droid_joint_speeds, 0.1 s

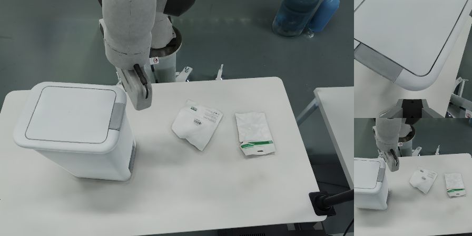R joints -15 0 8 -113 -12 112 113, 545 -109 378, -4 -19 -98, -95 -31 10, 0. Camera 915 -42 859, -47 8 -88, 15 99 1

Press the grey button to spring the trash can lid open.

[0.01, 0.50, -0.02, 0.59, -0.23, -0.08, 0.90, 1.00]
